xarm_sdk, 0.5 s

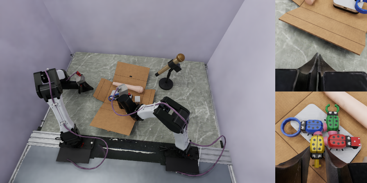R 294 85 48, 75 49 -45, 55 -83 1, 26. L 370 306 36, 27 -91 -31, -96 -29 0, 0. Camera -173 -46 924, 53 2 -85, 8 -100 2
right.set_servo_cartesian([293.9, 84.9, 48.1, 178.4, -63.5, 34.9])
right.set_gripper_position(252)
left.set_servo_cartesian([369.8, 306.3, 36.3, 179.1, -72.1, -72.4])
left.set_gripper_position(0)

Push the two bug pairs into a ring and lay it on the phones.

right.set_servo_cartesian([294.3, 85.3, 47.6, 177.5, -63.2, 35.6])
right.set_gripper_position(399)
left.set_servo_cartesian([370.0, 306.4, 36.2, 179.1, -72.1, -72.4])
